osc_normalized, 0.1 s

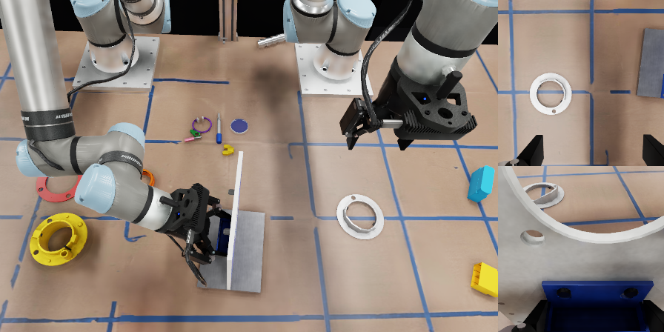R 633 9 99, 8 74 -67, 99 -11 1, 84. L 549 264 354, 7 0 -100, 0 -100 0, 88. Camera 850 11 814, -49 6 -87, 2 100 6

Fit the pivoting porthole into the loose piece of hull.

[0.000, 0.004, 0.002, 0.000, 0.000, 0.000, -0.09, 0.000, 0.000, 0.000, 0.000, 0.000, 0.000, -1.00]
